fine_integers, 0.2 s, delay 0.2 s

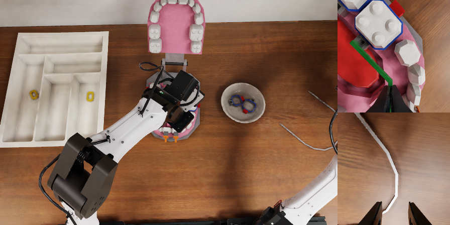R 340 -583 61, 1 -1 -100, 13 -99 1, 26. L 335 -20 90, 21 -23 -95, -73 -69 0, 3. Camera 32 30 906, 36 -2 -93, -3 -100 1
34045,-58275,6131,31280,2076,218,2596,33457,-2022,8989,27409,-11811,4270,308

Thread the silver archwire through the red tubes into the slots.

33607,-58709,5263,31312,1877,-83,2550,33449,-2015,8987,27411,-11812,4264,0
